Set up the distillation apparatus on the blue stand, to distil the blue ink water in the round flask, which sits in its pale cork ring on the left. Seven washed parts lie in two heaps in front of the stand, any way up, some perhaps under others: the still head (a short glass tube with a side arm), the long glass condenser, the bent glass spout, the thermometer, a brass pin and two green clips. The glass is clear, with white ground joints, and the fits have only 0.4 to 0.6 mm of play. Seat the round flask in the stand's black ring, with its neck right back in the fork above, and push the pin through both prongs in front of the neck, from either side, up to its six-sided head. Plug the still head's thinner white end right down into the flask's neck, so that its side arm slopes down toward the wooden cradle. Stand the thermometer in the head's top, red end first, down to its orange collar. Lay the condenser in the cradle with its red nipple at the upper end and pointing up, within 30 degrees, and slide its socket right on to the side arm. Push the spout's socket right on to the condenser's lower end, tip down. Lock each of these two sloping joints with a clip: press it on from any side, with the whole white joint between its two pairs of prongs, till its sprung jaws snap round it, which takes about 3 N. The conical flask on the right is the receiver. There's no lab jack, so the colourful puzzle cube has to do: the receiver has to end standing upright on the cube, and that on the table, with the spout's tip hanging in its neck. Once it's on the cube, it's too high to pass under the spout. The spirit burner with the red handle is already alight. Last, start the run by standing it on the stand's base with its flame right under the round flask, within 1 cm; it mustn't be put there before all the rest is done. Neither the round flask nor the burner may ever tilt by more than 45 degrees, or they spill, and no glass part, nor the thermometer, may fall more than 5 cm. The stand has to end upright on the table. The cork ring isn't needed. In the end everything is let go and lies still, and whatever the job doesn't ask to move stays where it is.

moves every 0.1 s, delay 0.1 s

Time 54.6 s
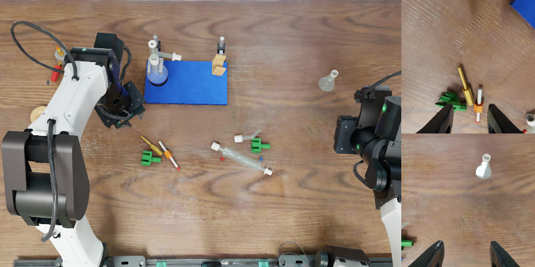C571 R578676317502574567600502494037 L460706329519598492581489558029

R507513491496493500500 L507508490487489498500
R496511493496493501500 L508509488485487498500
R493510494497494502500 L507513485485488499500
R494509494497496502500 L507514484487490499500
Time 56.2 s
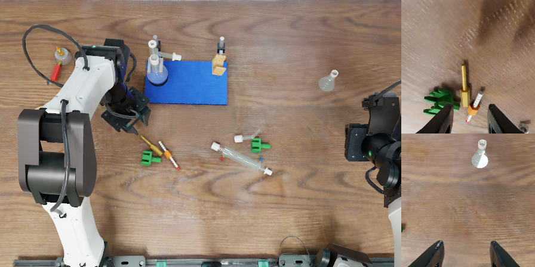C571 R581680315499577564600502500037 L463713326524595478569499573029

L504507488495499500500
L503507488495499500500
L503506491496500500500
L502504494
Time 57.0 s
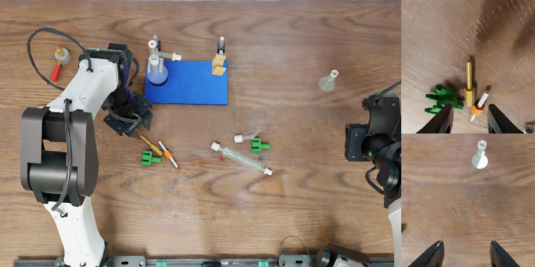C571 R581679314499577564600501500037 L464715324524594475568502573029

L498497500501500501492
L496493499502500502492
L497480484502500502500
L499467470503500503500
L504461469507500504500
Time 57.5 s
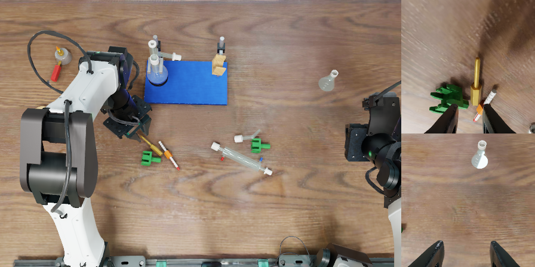C571 R581679314499577564600501500037 L463715320524593472568504573021

L509462476511500505500
L510486489509500507500
L508505498506499508500
L502510503503498507500
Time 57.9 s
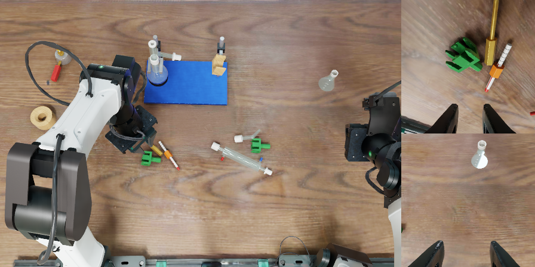C571 R581679314499577564600501500037 L468707311521595478569501572021

L498510506502498505500
L497511511502498504500
L498512511501499503500
L498510510501500503500
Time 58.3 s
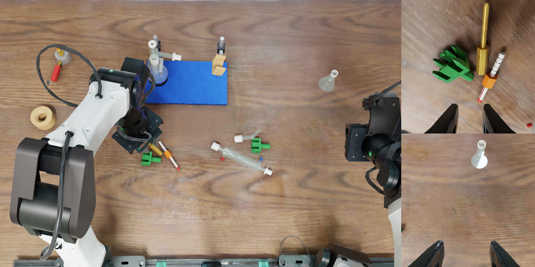C571 R581679314499577564600501500037 L470712313519596480568502573021

L498507511502500503500
L498504512502500502500
L499503513503500502500
L499502516504500502500
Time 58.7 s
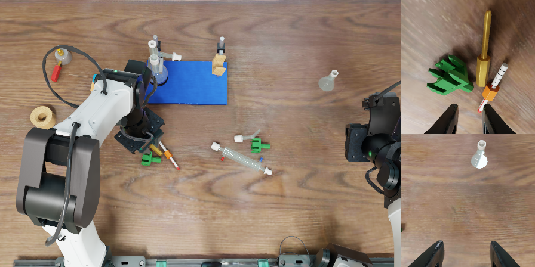C571 R581679314499577564600501500037 L470716314519596477568504574021

L500500517505500502500
L500498516504500502500
L499495514504500502500
L499494513505501502500
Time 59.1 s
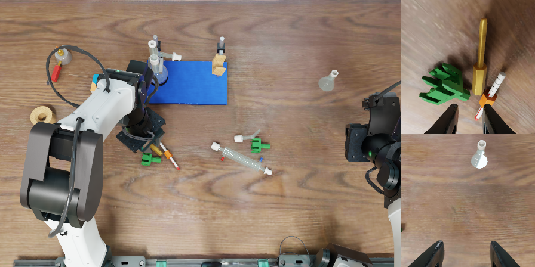C571 R581679314499577564600501500037 L470717315519596477567504574021

L498494513505501501500
L498493512505501502500
L498493512505501502500
L498495510504501501500
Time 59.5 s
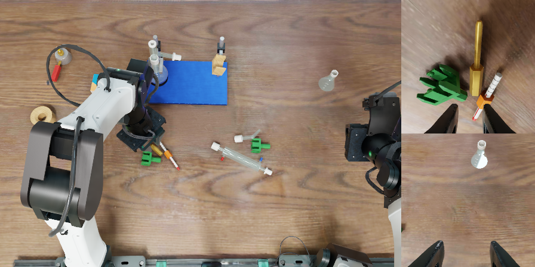C571 R581679314499577564600501500037 L470717316519596478567504574021

L498496507
L499497504
L499498502
hold
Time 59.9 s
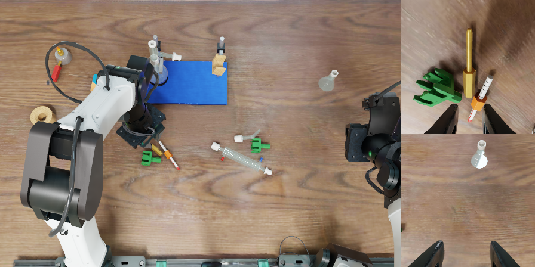C571 R581679314499577564600501500037 L470716318517597481568503574021

hold
L498498495499499499507
L496497490498498498507
L492484480497497497500
L489471471496497496500
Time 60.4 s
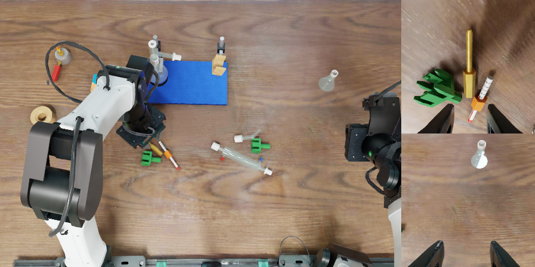C571 R581679314499577564600501500037 L469715317517597480567503574027

L488471480496498495500
L492480494497499493500
L493497508497499493500
L495506518497500493500
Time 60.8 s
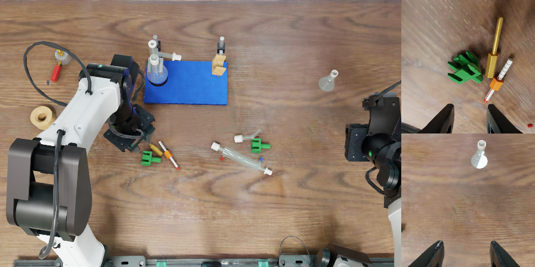C571 R581679314499577564600501500037 L465708314520596479566503575027

L498510512496500494500
L500513508495501495500
L501511508497501496500
L501511510498500496500
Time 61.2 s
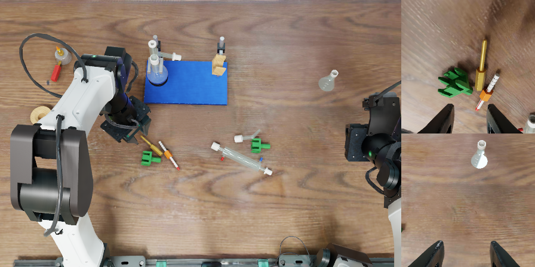C571 R581679314499577564600501500037 L463710320522595478566502575027

L500511507497500497500
L501509507498500497500
L501508507498500497500
L501508506498500497500
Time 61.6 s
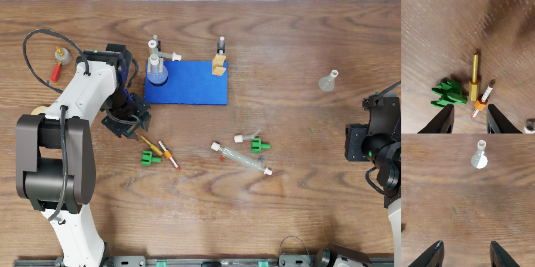C571 R581679314499577564600501500037 L463713322523595477567502574027

L500508506498499497500
L500509505498499497500
L501507503498499497500
L502505501498499497500
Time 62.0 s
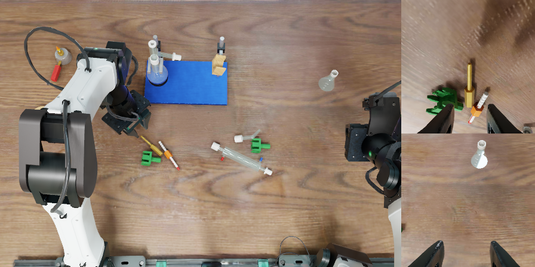C571 R581679314499577564600501500037 L462715325523594476568502574027

L502504500498499497500
L502503499498499498500
L502504499498499498500
L502504499498499497500
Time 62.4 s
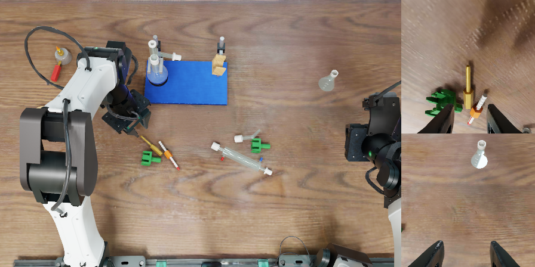C571 R581679314499577564600501500037 L463715325523594476568502574027

L502503499498499498500
L501501499
hold
hold
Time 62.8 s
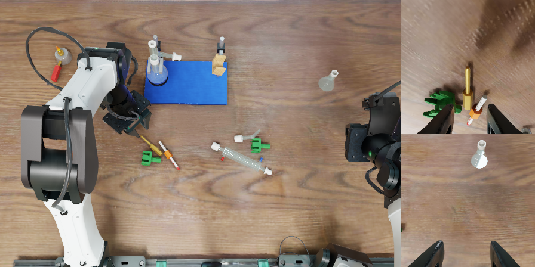C571 R581679314499577564600501500037 L463716325524594475567502574027

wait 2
L500502498
L499504495499500500500
L499506491
L499506490497500500500
L500509488496500500500
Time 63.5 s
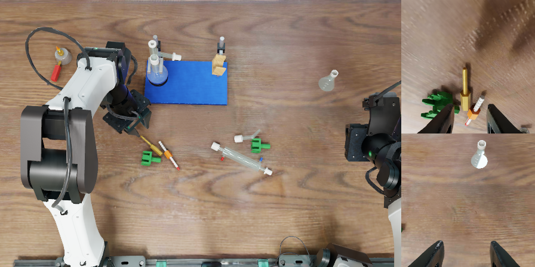C571 R581679314499577564600501500037 L463716325525594476567501574027

L501510487496500500500
L502512487496500500500
L502513486495500500500
L503514486495500500500
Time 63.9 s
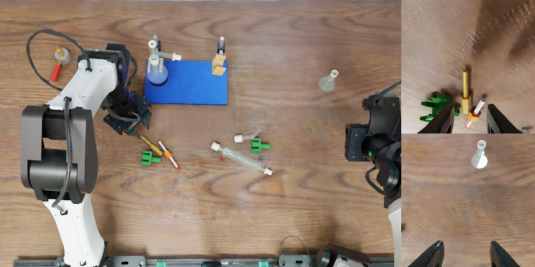C571 R581679314499577564600501500037 L463717325525594476567501574027

L503513486495500500500
L503510490496500499500
L503508494498500499500
L503507495
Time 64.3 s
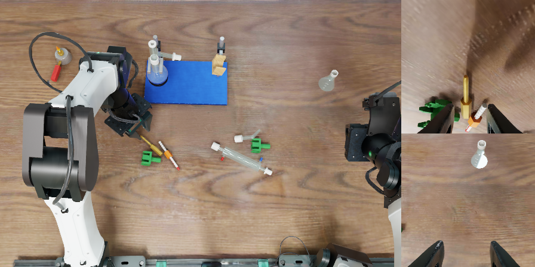C571 R581679314499577564600501500037 L464719325527593476567500574027

L503505493
L502505492
L502505492
L501505492
L501505492
L501504492
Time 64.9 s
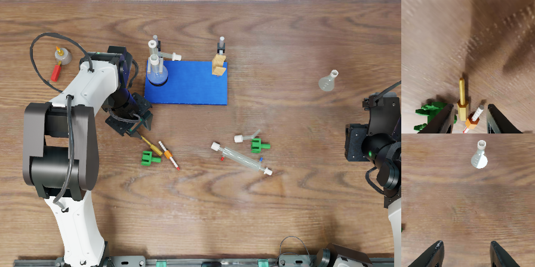C571 R581679314499577564600501500037 L464720325527593476567500574027

L501503493
L501502496
L501501498
L501501498
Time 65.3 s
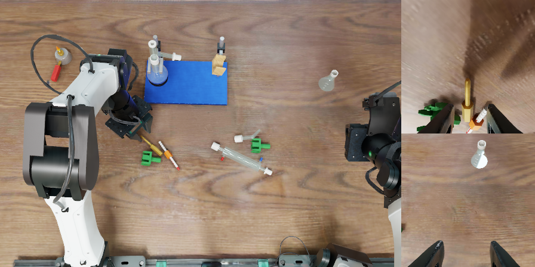C571 R581679314499577564600501500037 L464721324527593474567501574027

hold
hold
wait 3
L499502501501500501500
L498505500501500503500
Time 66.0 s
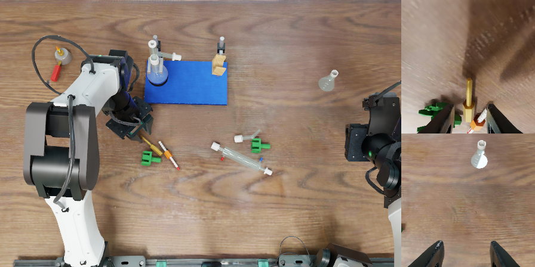C571 R581679314499577564600501500037 L464721323527593474567502574027

L497506499501501504500
L497507498501501504500
L496508499501500504500
L496506498500500504500
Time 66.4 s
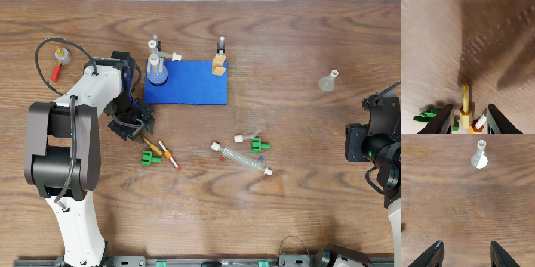C571 R581679314499577564600501500037 L465723323526593475567501574027

L498506498
L499507498500500502500
L499507497
L498504497
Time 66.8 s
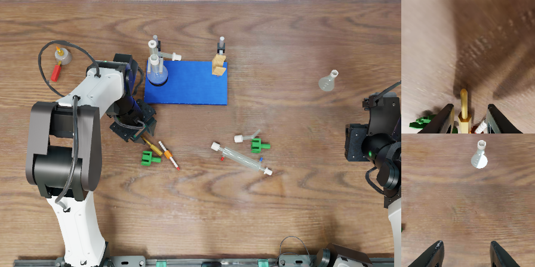C571 R581679314499577564600501500037 L465725323526594476567501574027

L497502499
L497502500
L497502500
L497502500
L497501500
L498501500
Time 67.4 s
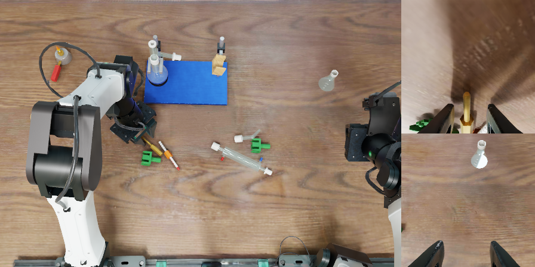C571 R581679314499577564600501500037 L465725322525594475567501574027

hold
hold
hold
hold
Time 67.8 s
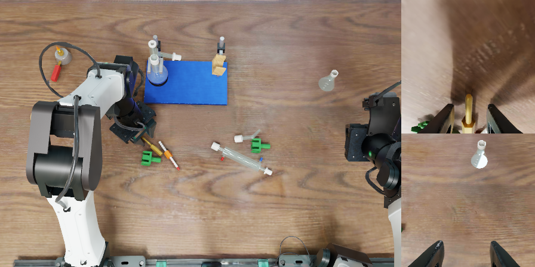C571 R581680314499577564600501500037 L465725322524594475567502574027

hold
L500500500500500500473
L500500500500500500473
L500500500500500500492
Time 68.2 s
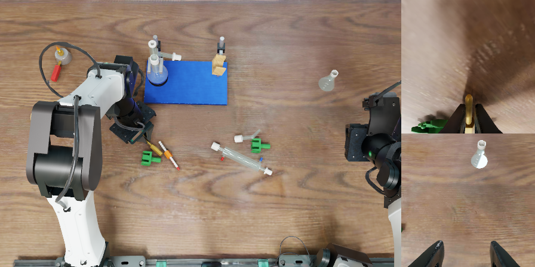C571 R581680314499577564600501500037 L465725322524594476567502574005

hold
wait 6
R499503498500500499494 L501492506503500499497
R498505495500500498494 L501485512506500499497
R489505494502494492500 L501481512506500499497
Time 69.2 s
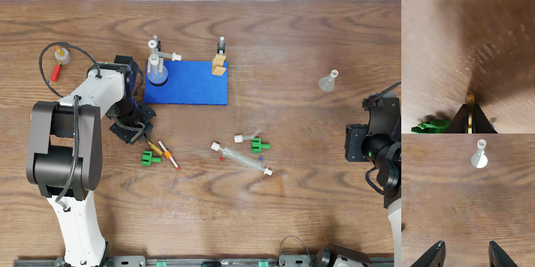C571 R581680314499577564600501500034 L465725322524594476567502574005

R480502496504489487500 L501477512506500499497
R476499497505485482500 L501471513506500499497
R479499497506485480500 L501464513507500499497
R481500497506486478500 L498455514509497497497
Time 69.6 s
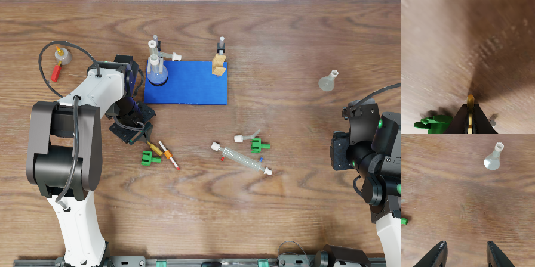C571 R572681312499574567598488515032 L465723322524594474567504574005

R482500496506486477500 L494448515510494495497
R483499497506486477500 L495448510511491493497
R484499497506487477500 L498451506512488491497
R484499497506487477500 L513453501513486488497
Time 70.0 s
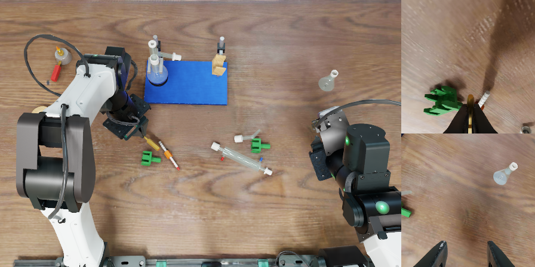C571 R564681310500570571591470529032 L463714323527594480564498577005

R484499497506487477500 L526457496512486486497
R492498499505492482500 L524466498509488488497
R492498499506492483500 L531468497507488486497
R489498499506491482500 L537469497507487485497
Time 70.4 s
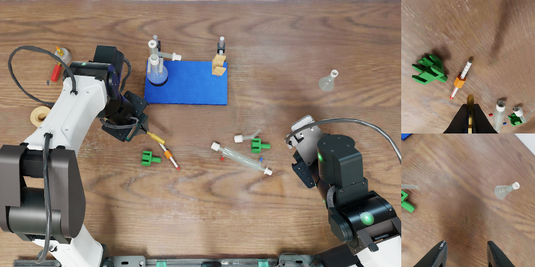C571 R558681309501566575578453540032 L468704322536593494553485583005

R490498499505492485500 L533472496506489486497
R490500500504492483500 L535468495505488484497
R487503500504491481500 L537467495505487482497
R489504500503492483500 L532470494503490484497
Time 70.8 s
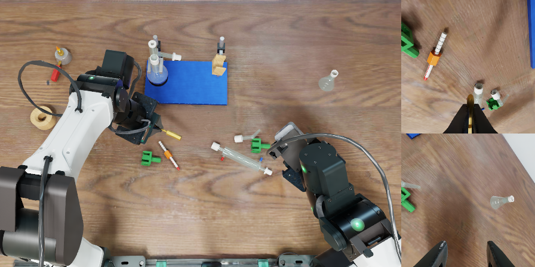C571 R551680308501561579564439547032 L479699322547588507540471587005

R489503499504492483500 L535468493502491482497
R487501499505491482500 L538469494502491480497
R488500499505491484500 L534471493501492482497
R490500499504492484500 L536472491499493482497
